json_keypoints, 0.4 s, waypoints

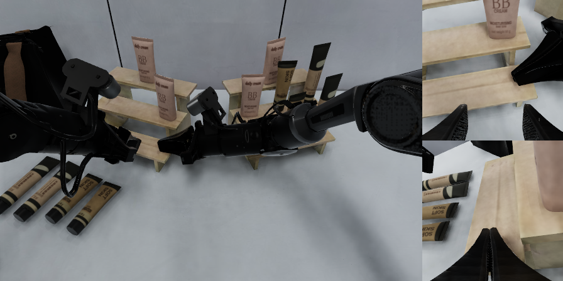R 435 68 54, 17 94 -29, 91 -26 -31, 0. L 395 130 107, 66 -33 -68, -50 -86 -6, 45. Camera 29 -13 439, 74 -2 -68, -1 -100 1
{"right": {"points": [414.8, -45.6, 88.5, 426.1, 70.1, 57.3, 444.4, 64.9, 51.0]}, "left": {"points": [316.2, 169.4, 188.8, 378.4, 101.4, 105.2, 411.3, 157.8, 109.5]}}

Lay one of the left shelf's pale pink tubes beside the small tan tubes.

{"right": {"points": [413.9, -47.8, 80.0, 425.8, 66.7, 44.7, 444.0, 61.1, 38.4]}, "left": {"points": [330.7, 173.3, 184.4, 406.3, 79.9, 150.5, 445.9, 136.5, 153.3]}}
